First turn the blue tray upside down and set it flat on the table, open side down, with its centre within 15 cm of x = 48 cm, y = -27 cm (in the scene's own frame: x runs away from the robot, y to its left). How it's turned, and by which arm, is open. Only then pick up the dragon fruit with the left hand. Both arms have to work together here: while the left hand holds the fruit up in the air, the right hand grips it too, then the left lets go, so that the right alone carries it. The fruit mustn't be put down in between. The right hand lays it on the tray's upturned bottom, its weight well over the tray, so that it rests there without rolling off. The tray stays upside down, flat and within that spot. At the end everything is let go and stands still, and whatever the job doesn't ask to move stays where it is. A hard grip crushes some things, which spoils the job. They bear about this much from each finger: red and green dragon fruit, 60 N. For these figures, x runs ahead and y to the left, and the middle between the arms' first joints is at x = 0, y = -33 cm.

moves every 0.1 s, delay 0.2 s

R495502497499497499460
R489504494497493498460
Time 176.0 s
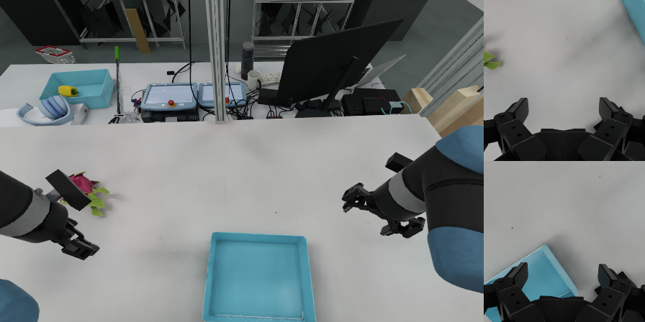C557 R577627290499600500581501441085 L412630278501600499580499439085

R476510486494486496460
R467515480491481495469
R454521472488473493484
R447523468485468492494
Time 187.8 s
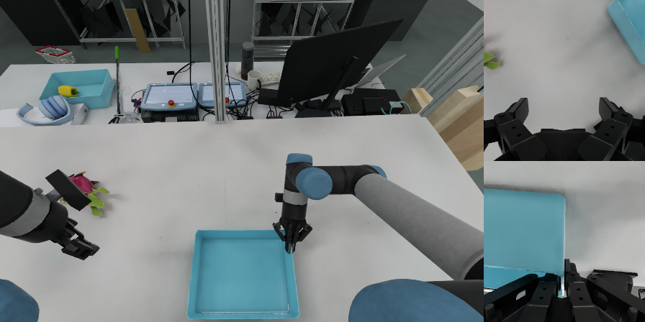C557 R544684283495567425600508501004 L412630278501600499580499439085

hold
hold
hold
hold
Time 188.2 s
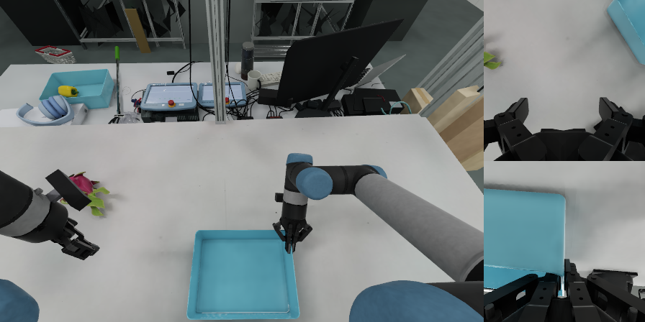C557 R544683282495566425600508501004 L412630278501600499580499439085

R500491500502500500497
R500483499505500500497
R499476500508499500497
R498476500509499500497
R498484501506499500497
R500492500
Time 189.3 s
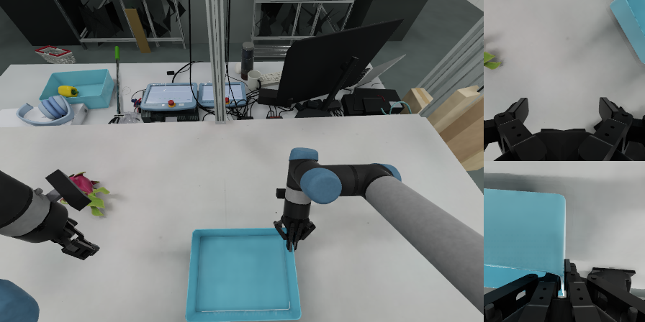C557 R543675283496574432600508502004 L412630278501600499580499439085

R487465516520490501497
R474461530526484503497
R466462540529479505497
R454467549528473508497
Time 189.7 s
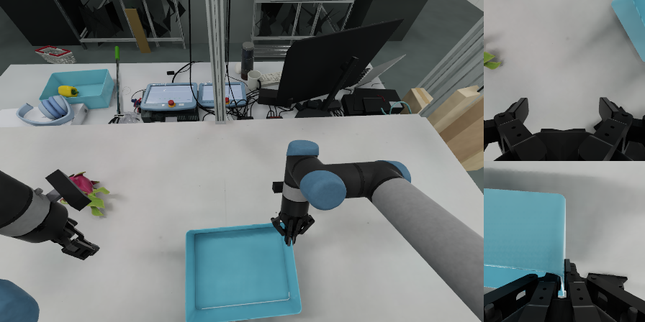C557 R539666287500585447599508513004 L412630278501600499580499439085

R449470551527471509497
R442476550524470511497
R439479548523469512497
R435484544520468514497
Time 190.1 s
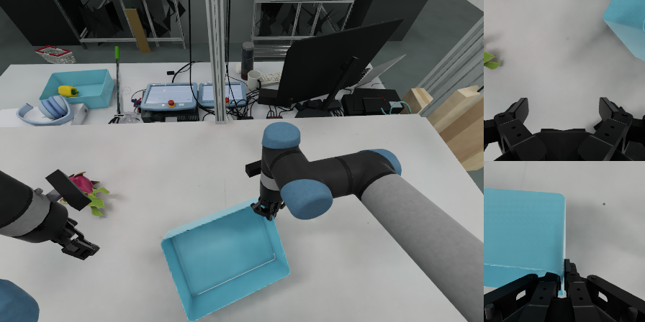C557 R523655303503598479588507546004 L412630278501600499580499439085

R432486542519468516497
R431490536516468518497
R431492532515467519497
R433496527512467520497
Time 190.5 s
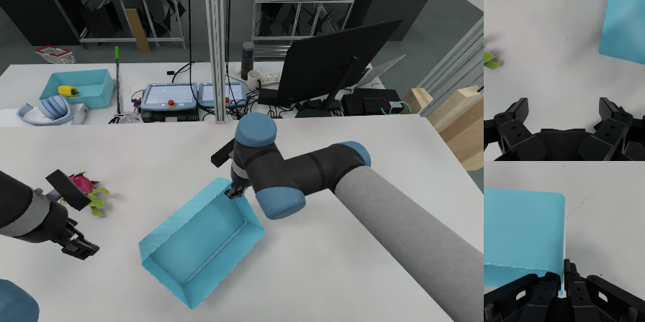C557 R499649319488599503562505579004 L412630278501600499580499439085

R435498524511467521497
R439501520507467522497
R442503518506467523497
R448501517503468525497
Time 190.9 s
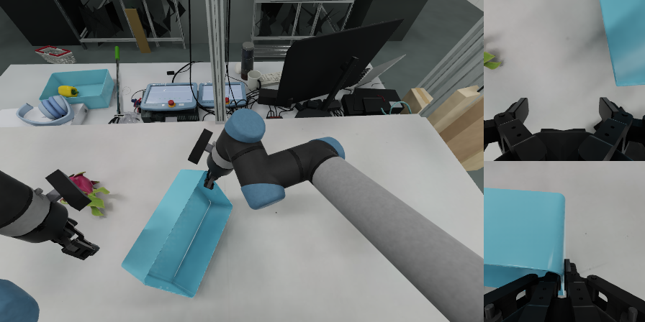C557 R475648328460592507523503597004 L412630278501600499580499439085

R453498517501469526497
R462498519498470526497
R467502521496471527497
R478513524493474528497
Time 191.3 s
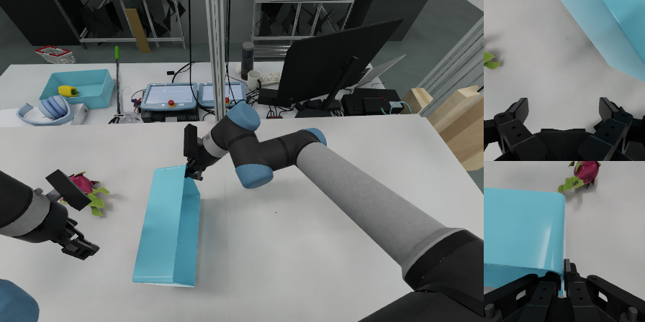C557 R456649334435575487482501598004 L412630278501600499580499439085

R484521526491477528497
R496527527490483525497
R502527526490487523497
R511525522490492519497
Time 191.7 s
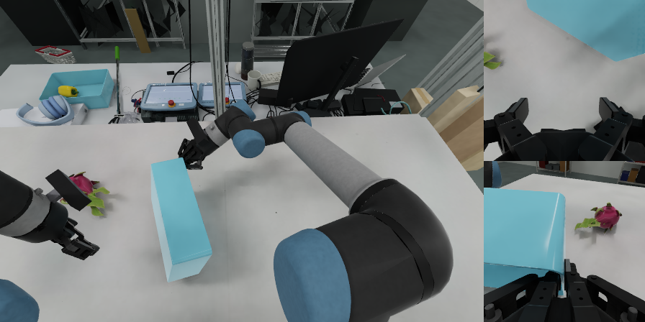C557 R448654341422547458451498587004 L412630278501600499580499439085

R514522519491496517497
R515516513493499512497
R513512510495500510497
R508505506498500505497
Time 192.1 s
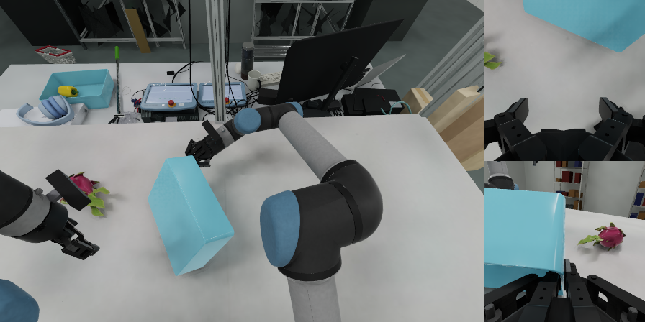C557 R451662348419521445443496582004 L412630278501600499580499439085

R504503504
R501501502
hold
hold
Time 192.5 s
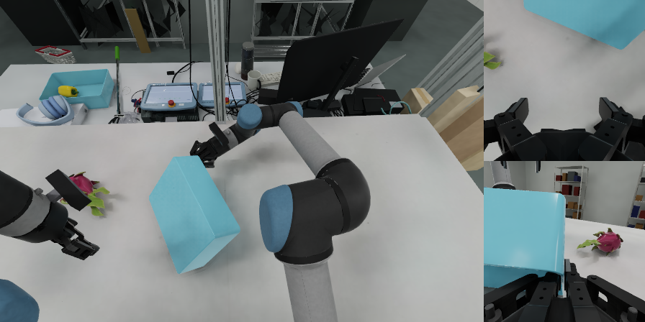C557 R453664350418514445444495582004 L412630278501600499580499439085

hold
R501500501500500500540
R501500501500500500540
R500500500500500500540
R500501500500500500527
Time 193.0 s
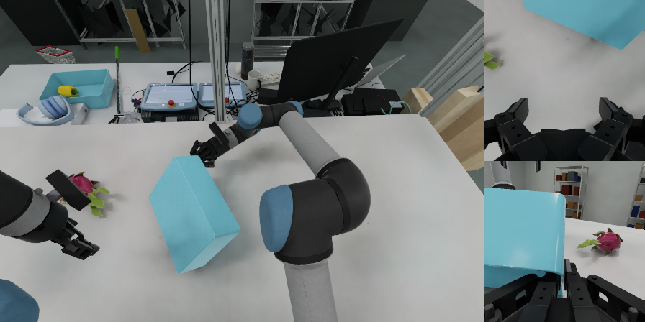C557 R453664350418514445444495582011 L412630278501600499580499439085

R500501500500500500515
hold
hold
hold
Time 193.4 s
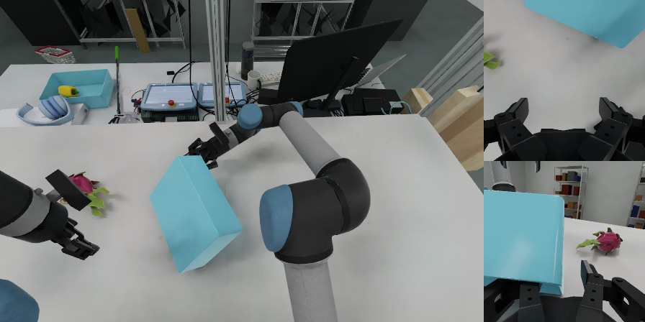C557 R453665350418514445444495582044 L412630278501600499580499439085

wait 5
R505504502500501499500
R510508504
R522516508502502494500
R531521511505502490500
R539531517509503481500 L496502504500496500500
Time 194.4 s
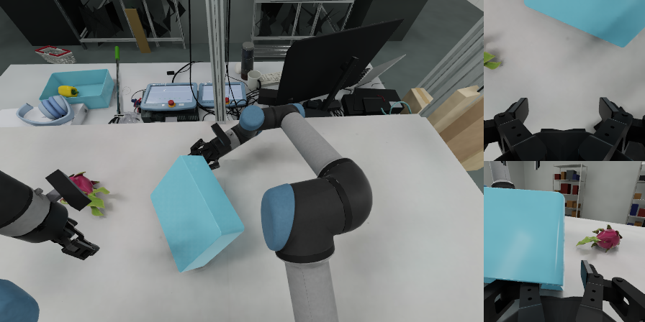C557 R456667351418516446444495583044 L412630278501600499580499439085

R540536521512503477500 L492504508501493501500
R540541523513504474500 L484508517501484502500
R539542523513504474500 L478511523502478503500
R530541519509503481500 L468516533502468503500
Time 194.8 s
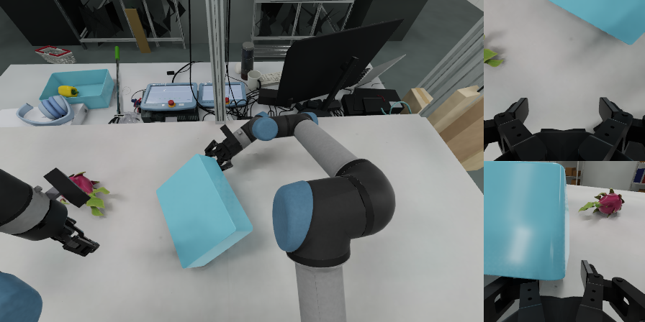C557 R469680357423540451446499584044 L411631279500600499583500444085

R523539514506502489500 L463519538503464504500
R516528510502501497500 L459521542503460504500
R515519508 L459521542503460505500
R516508510 L458520543504459504500
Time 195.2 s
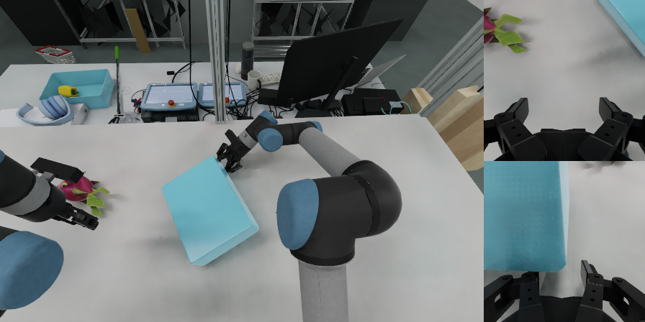C557 R480695364432561459449501586044 L399637291496600501598505480085

R518504510 L459520543504459505500
R520499512 L458521543504459504500
R519498511 L459523543503460504500
R518491511 L458527543503460504500
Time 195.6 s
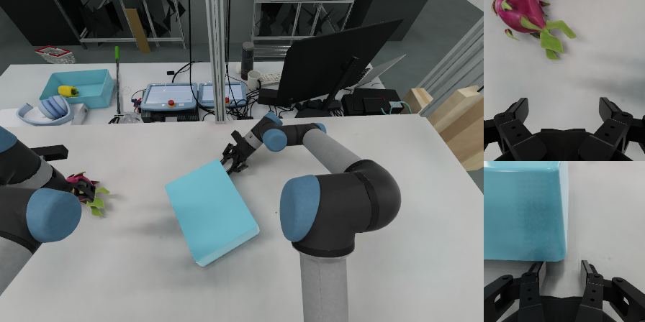C557 R486698367432561459449501586044 L385645306489599502594510532085

R516485510 L459530542503460505500
R517474510 L464532537503465504500
R517466511 L469532532503470503500
R515467510 L479525522502480502500
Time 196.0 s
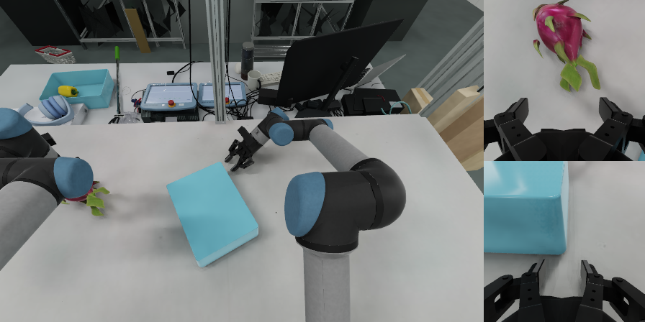C557 R492695371432561459449501586044 L370655321483599498567513573085

R510474508 L484518516501485502500
R505485504 L493508507500494501500
R502491502 L496503504500497500500
R501495501
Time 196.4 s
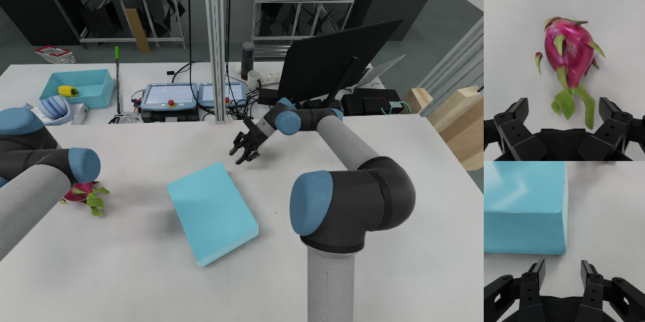C557 R496686373432561459449501586044 L363664329481598496546512588085

R501496501
R501496501
R500497501
R500498500
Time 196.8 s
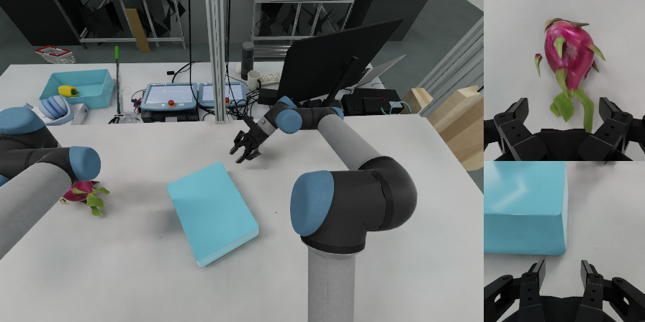C557 R497685374432561459449501586044 L362664329482598496545512589085

hold
hold
hold
hold
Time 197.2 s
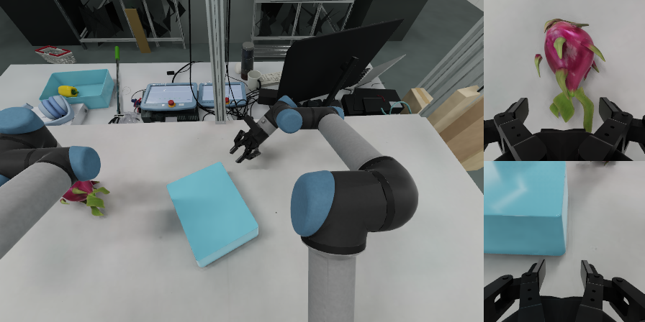C557 R497685374432561460449501586044 L362664329482598496545512589085

L499508500
L499516501
L498535501499499501500
L498549502
L498557501
L500554500
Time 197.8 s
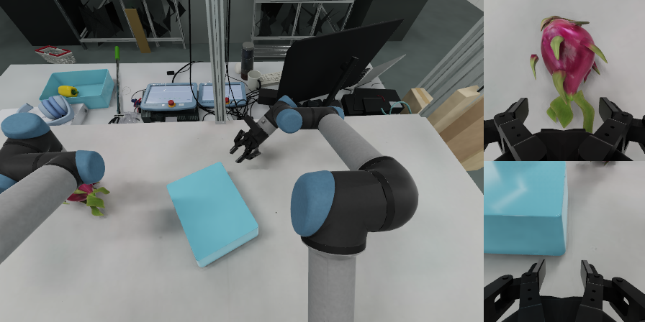C557 R497685374432561460449501586044 L361672330481598495544513589085

L500540499
L500529498
L500514499
L500507498
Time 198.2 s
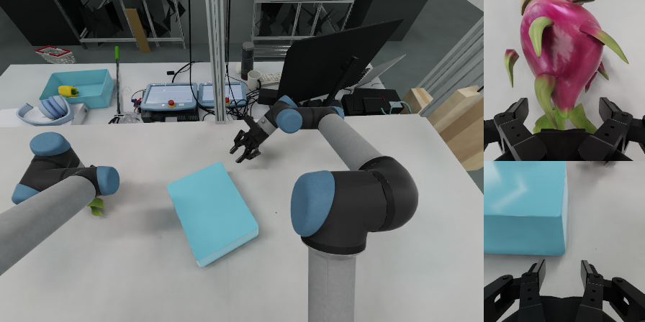C557 R497685374432561460449501586044 L361689331481598495544513589085

L500501498
hold
hold
hold
hold
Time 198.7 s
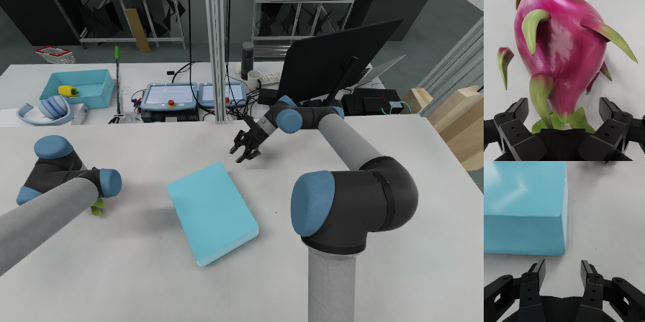C557 R497685374432561460449501586044 L361691330481598495544513589085

hold
R500496500498503499492 L500500500500500501460
R500493499496506497492 L500500500500500501460
R499484498492513494493 L500500500500500501460
R499478497488518492500 L501500500500500500460
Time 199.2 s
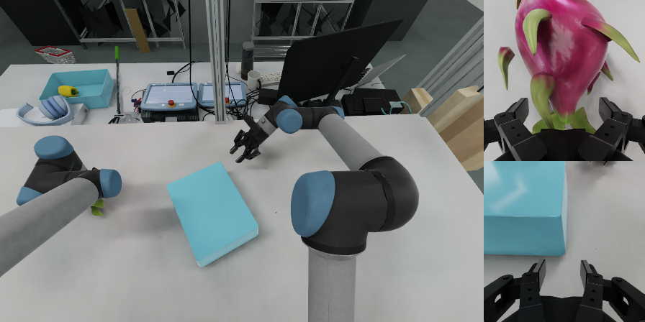C557 R497684374432561460451502587040 L361692330480598494544514589077

R498469495483525490500 L501500501500500500460
R498465495480529488500 L501500501500500500460
R497463492479532487500 L501493501500502500460
R497463491479532487500 L501486500500503500461
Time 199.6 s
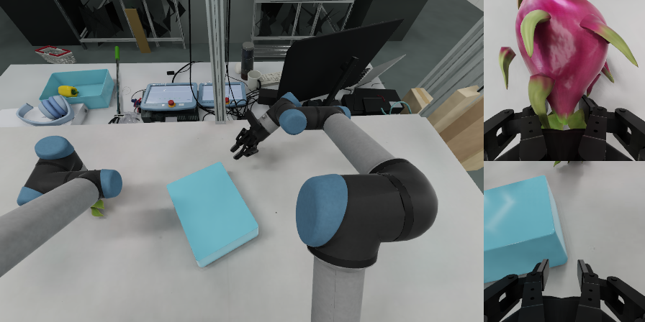C557 R496676372430563467475521594036 L361692330480598494544514589039

R496465486479532487500 L500470501500506500461
R495466484478532487500 L500458502500509500490
R493468480478532486500 L502440503501514500490
R492469479478532486500 L503431502501516500490
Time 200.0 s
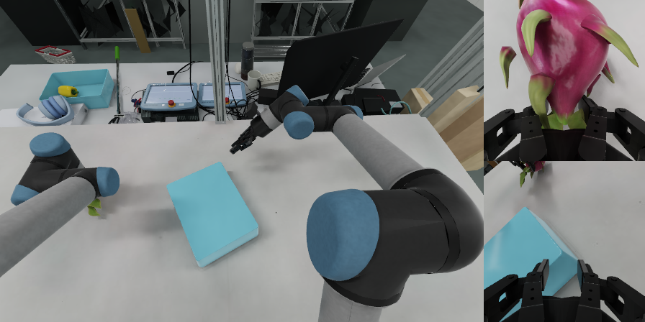C557 R496663369430568478518547586036 L361685330480598495548514587039

R492471476478531486500 L521431498501524500490
R492472474478532487500 L537438494500531500490
R492473472478532487500 L558455490500538500490
R491473471479532486500 L566467488500539500490
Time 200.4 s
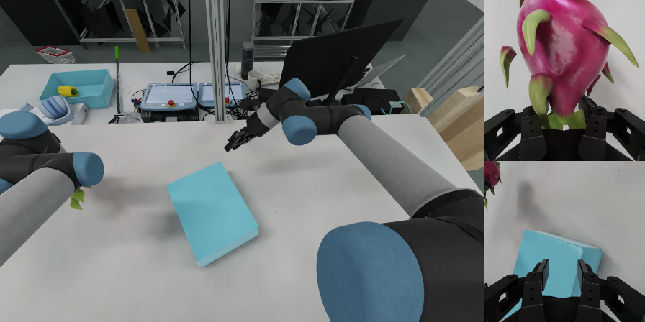C557 R493652361435575486558560555036 L365663329480598500567514573039

R491473471479531486500 L573482486500540500490
R491473470478531486500 L575488485500539500490
R491474470478532487500 L576495485500538500490
R491474470478532487500 L576497485500537500490
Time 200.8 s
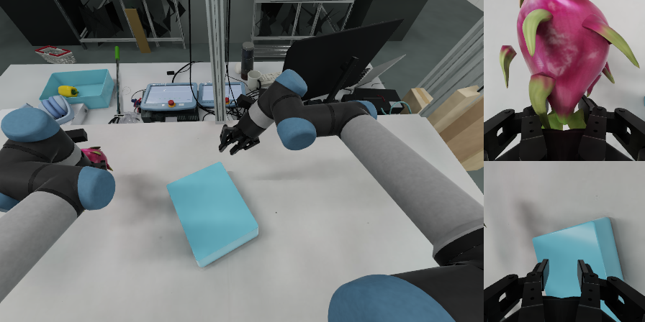C557 R491642351444582490582557510036 L389652325482598509594514532039

R491473470479532486500 L576499485500538500490
R491472471478532486500 L576499484500538500490
R491472471479532486500 L577500484500538500490
R491472471479531487500 L576500484500537500490
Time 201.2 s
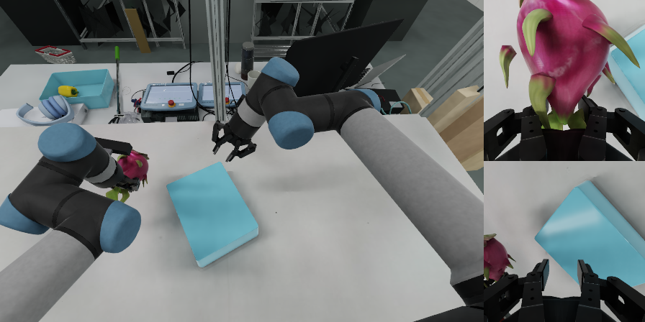C557 R488633340454588487584538461036 L417651319488598516598514485039

R492476474482527489500 L576500484500536500490
R493479478484523490500 L574500484500536500490
R495485485489516493500 L565500486500531499490
R496488489492511495500 L555500489500527499490
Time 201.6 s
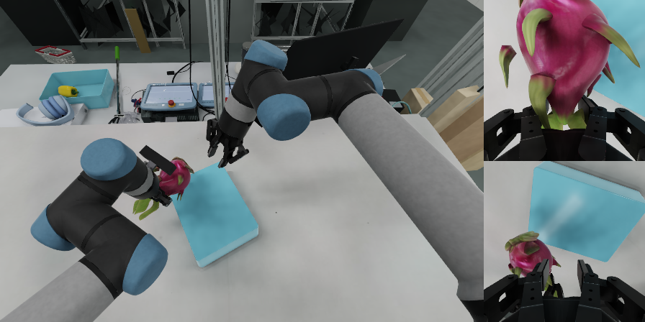C557 R485623330462590480566511426036 L444651313497598519580514442038

R497496495496505498500 L538500492500518500490
R498498497 L528500495500514500490
L513499498500506500490
L506499501
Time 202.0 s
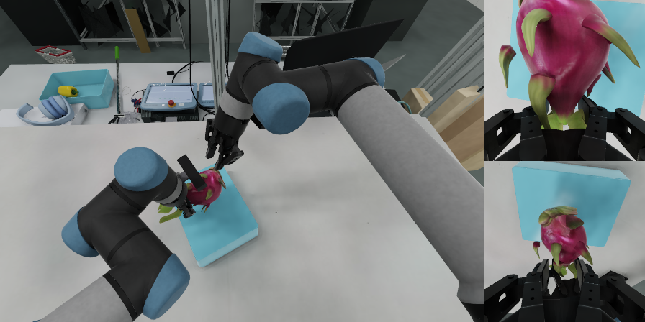C557 R484620326464590476556500417036 L462651309503598519559514420038

L501499501
L502499502
L502499501
L501499502
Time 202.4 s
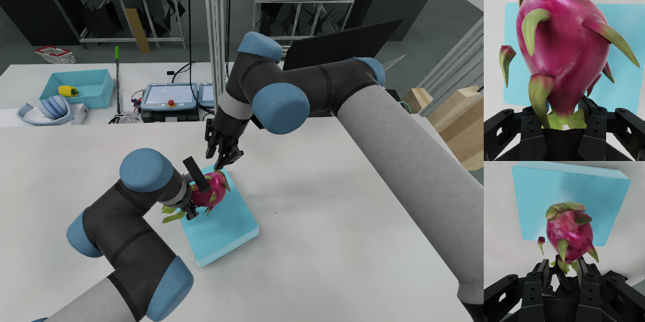C557 R484620326465590476556500417036 L465651309504598519556513418038

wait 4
R497506500500501499500
R495512498499502498500
R490525496498503497500
R488533493497504497500
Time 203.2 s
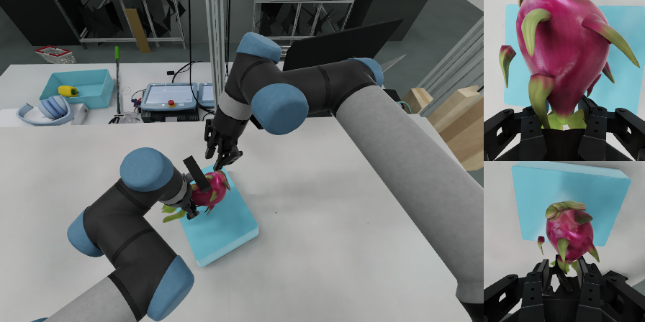C557 R484621326465591476556500417036 L465651309504598519556514418038

R487535493498503497500
R490530493
R493522495
R496517496
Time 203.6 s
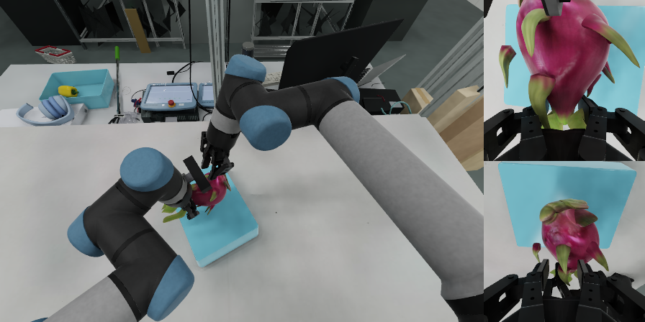C557 R479631324467591475552496415036 L465651309504598519556514418038

R498509498
R499505499
hold
hold
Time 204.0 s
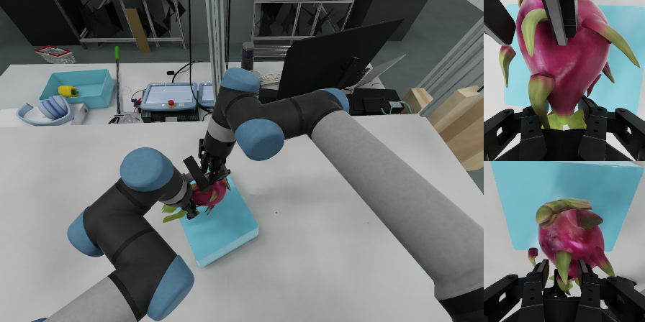C557 R478636323467591475552495415036 L465651309504598519556514418038

hold
hold
hold
R500500500500500500464
R500500500500500500464
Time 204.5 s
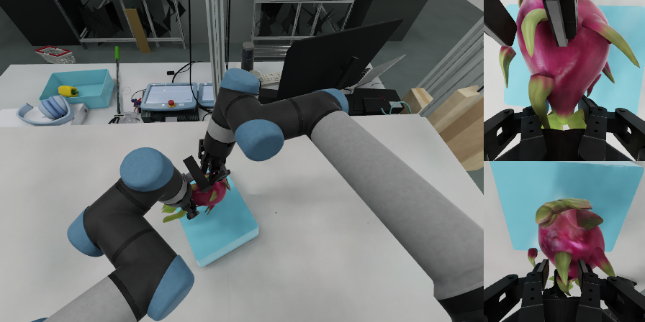C557 R478636323468591475552495415036 L465651309504598519556514418038

R500500500500500500466
R501500499500500500481
R501500499500500500484
R501500499500500500484
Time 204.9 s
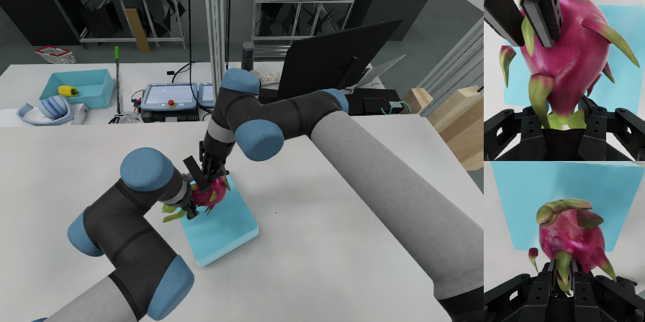C557 R478636323467591475552496415017 L465651309504598519556513418038

R501500499499500500484
hold
hold
hold
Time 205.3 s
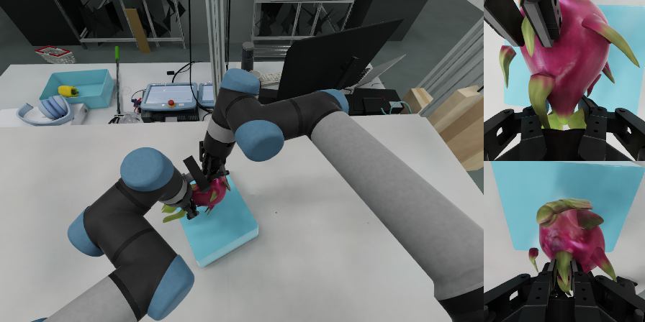C557 R478636323467591475552496415017 L465651309504598519556513418038

hold
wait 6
L501499500500500500540
L501499500500500500540
L501499500500500500540
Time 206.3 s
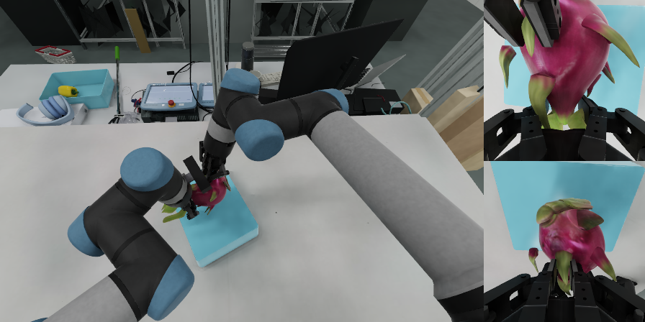C557 R478636323467591475552496415017 L465651309504598519556513418038

L500500500500500500540
L500500499500500500528
L500500499500500500516
hold
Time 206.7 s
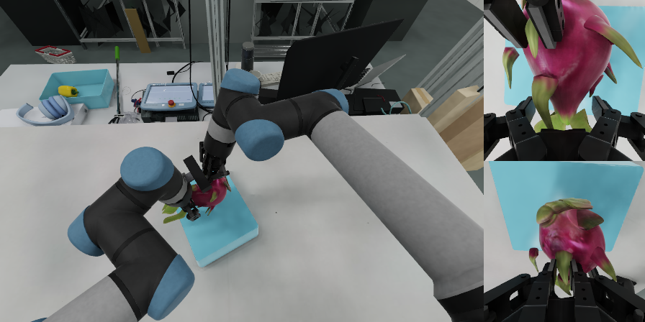C557 R478636322467591475552495415017 L465651309504598519556514418074

hold
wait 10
L500493500
L500487500
R500506500 L499471499
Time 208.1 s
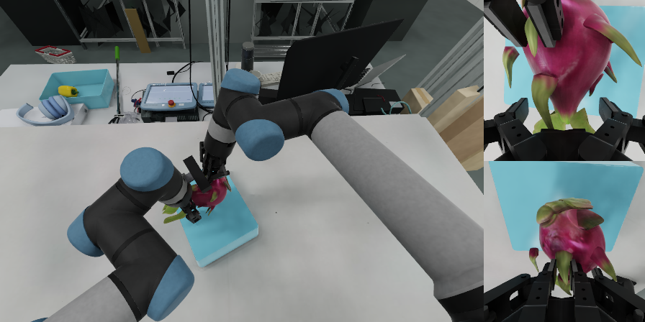C557 R478636323467591475552495415017 L465651309504598519556514418085

R500513500 L497460499
R500527499501500501490 L480456489
R500536499502500502490 L464460479
R500536499502500503490 L456470474
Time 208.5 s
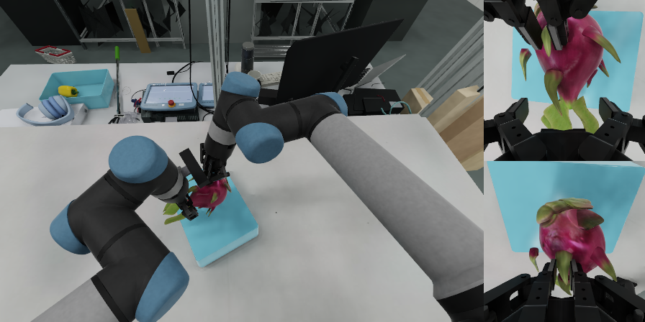C557 R478639322467591475552495415017 L464641308504598519556513418085

R500529500502500503490 L459476476
R500520500 L470486483
R501517500 L478490488
R501509500 L490496495
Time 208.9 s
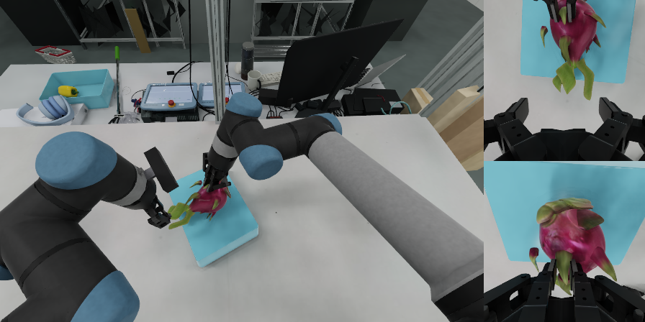C557 R478650322464591477552499415016 L450630299504598519556514418085

R500506500 L495499498
R500503500
R500503500
R500502500
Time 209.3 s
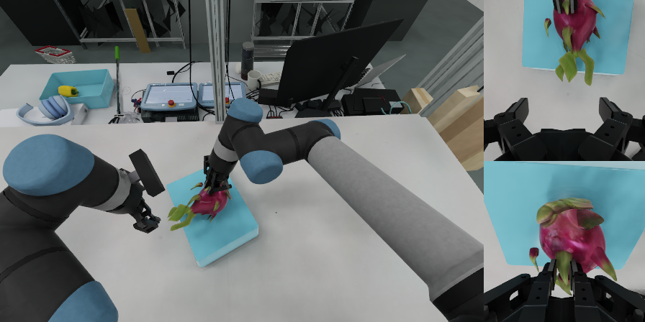C557 R478653322464590478552500415016 L446628297504598519556514418085

R499502500
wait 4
R500500500500500500540
R500500500500500500540
R500500500500500501540
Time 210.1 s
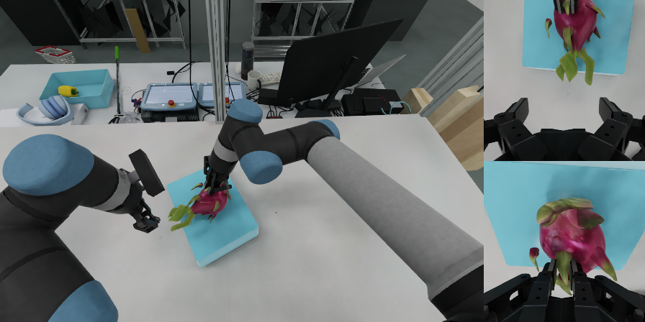C557 R478653322464590477552500415016 L446628297504598519556514418085

R500500500500500500540
R500500500500500500540
R500500500500500500533
R500500500500500500521
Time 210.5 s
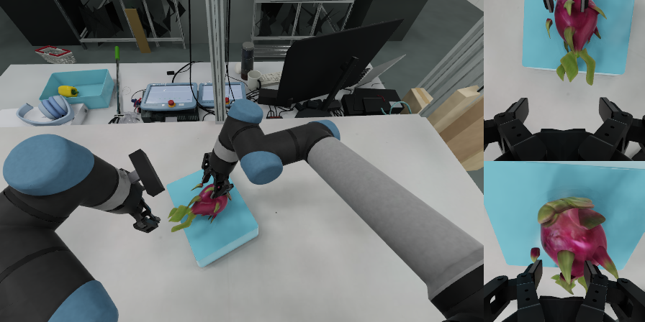C557 R478653322464590477552500415058 L446628297504598519556514418085

R500500500500500500509
hold
hold
hold
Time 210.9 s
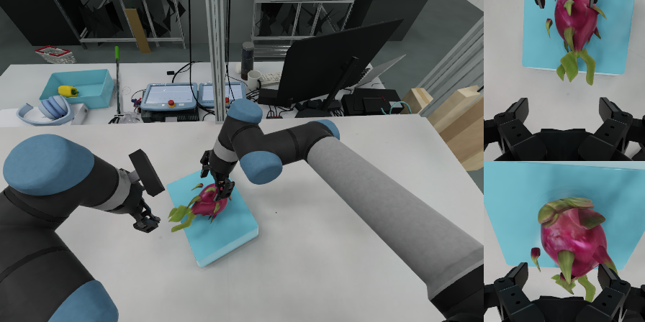C557 R478653322464590477552500415085 L446628297504598519556514418085

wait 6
R503493502
R506486503
R511469507
R514457509
R516447510
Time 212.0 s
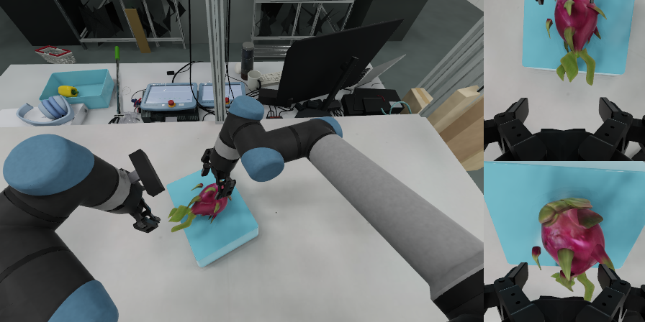C557 R479651323464590477552499415085 L446628297504598519556514418085

R515446509
R511457507
R508469506
R504485503
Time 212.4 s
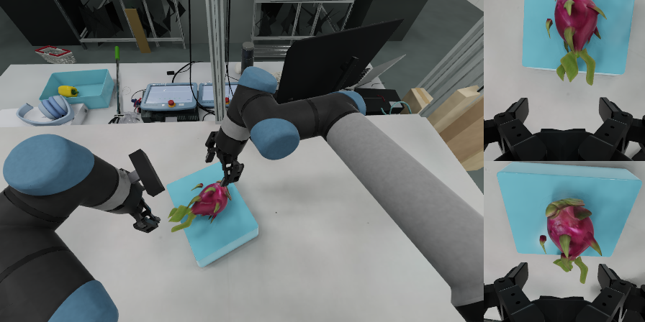C557 R484634326464590477552499415085 L446628297504598519556514418085

R502491501
R501497500
R501497500
R501497500
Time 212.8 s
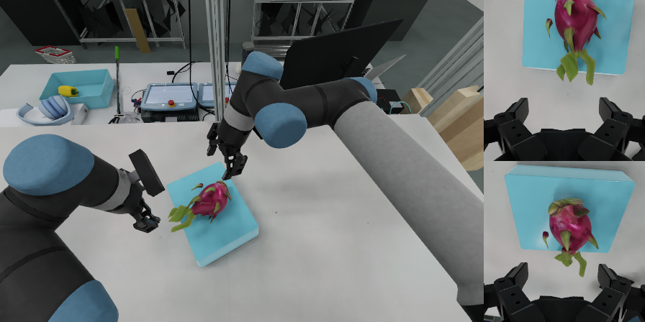C557 R486629327464590477552499415085 L446628297504598519556514418085

R501497500
hold
hold
hold
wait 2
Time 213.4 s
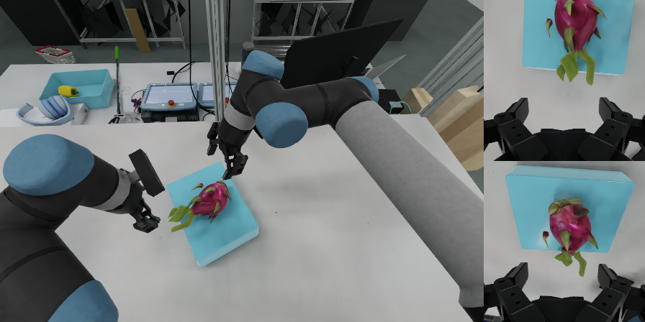C557 R486628327464590477552500415085 L446628297504598519556514418085

hold
hold
hold
hold
